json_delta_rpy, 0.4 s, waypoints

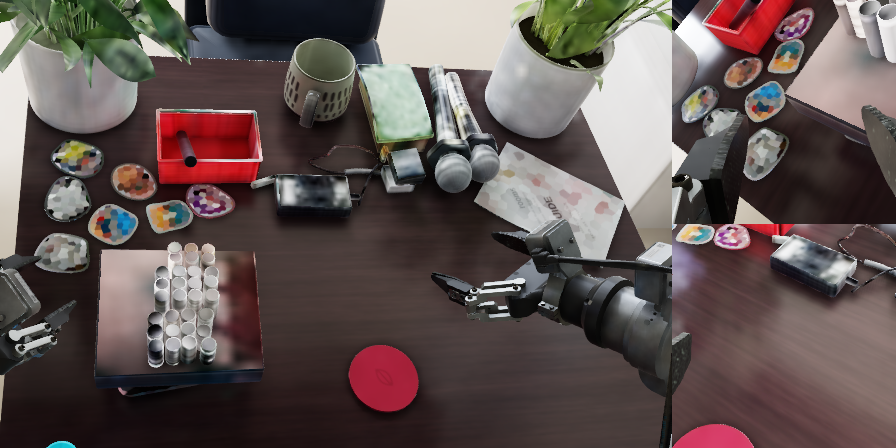R 437 -114 185, 70 47 -54, 55 -84 -1, 100. L 408 318 181, 70 -44 -56, -69 -61 -38, 51. Camera 4 217 853, 56 -23 -79, -13 -97 19

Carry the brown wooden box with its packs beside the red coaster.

{"right": {"position": {"x": -25.9, "y": 104.2, "z": -21.2}, "rotation": {"roll": -6.0, "pitch": 6.8, "yaw": 9.6}}, "left": {"position": {"x": -2.7, "y": -2.0, "z": -15.3}, "rotation": {"roll": 13.8, "pitch": 3.1, "yaw": -12.8}, "grip": 0.20}}
